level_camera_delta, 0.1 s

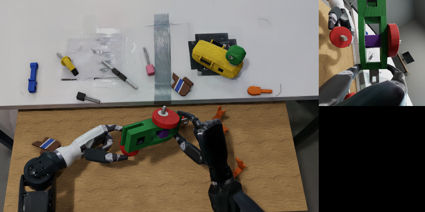R 45 797 317, -79 18 58, 21 -81 55, 51, tips 0 95 172, 1 163 187, -13 98 116, -31 103 119, -51 105 116. L -86 866 283, 98 -12 -14, 16 14 98, 63, tips 35 80 177, 36 156 185, 37 94 119, 53 96 115, 70 102 111. Camera 905, 0 91 42, 100 0 0

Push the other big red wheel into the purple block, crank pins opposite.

R499500500500500499450t500499500i500500500 L514499491487499484455t500500500i500501500l500500500
